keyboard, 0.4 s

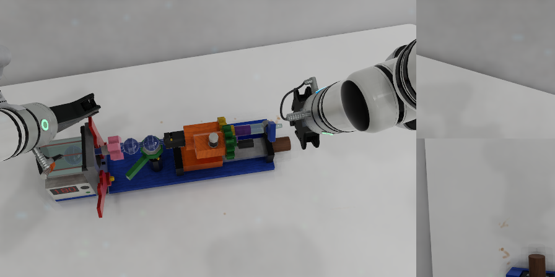R 139 642 360, -7 90 42, 14 43 -89, 0. L -183 624 370, 23 77 60, 85 -46 25, 0. Camera 785, 0 89 46, 100 0 0

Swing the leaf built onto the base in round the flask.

L> a7 r19 s6
